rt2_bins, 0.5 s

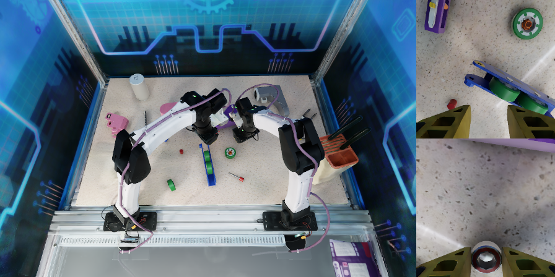R 368 -147 22, 19 11 -97, 50 -87 0, 23. L 293 8 157, 10 -11 -99, -77 -64 -1, 30. Camera -164 -8 951, 49 1 -87, 0 -100 -2

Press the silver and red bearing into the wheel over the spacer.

0 129 128 129 127 129 128 226 128 128 128 128 128 128 174
